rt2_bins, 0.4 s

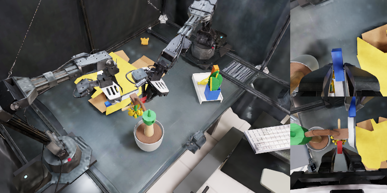R -89 93 175, 13 45 -88, 96 -28 0, 17. L -17 208 197, 1 2 -100, 94 -34 0, 18. Camera -510 512 918, 45 -44 -78, -71 -71 0

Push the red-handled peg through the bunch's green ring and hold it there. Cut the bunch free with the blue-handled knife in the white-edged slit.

0 129 128 129 128 128 128 255 119 130 128 128 128 128 255
